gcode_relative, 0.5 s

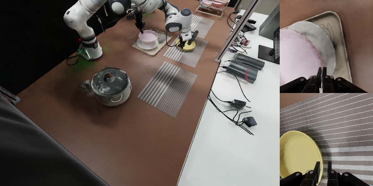R 665 -73 67, 8 37 -93, -13 -92 -38, 18. L 258 -111 98, 36 -10 -93, -88 29 -37, 5. Camera 825 -1094 762, -28 47 -84, 86 52 0

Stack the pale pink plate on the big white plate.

T1 G91 G1 X0.0 Y0.1 Z0.8 A0.0 B-0.2 C0.3 S18.0
T2 G91 G1 X1.0 Y-0.2 Z0.4 A-0.2 B0.0 C0.2 S0.1
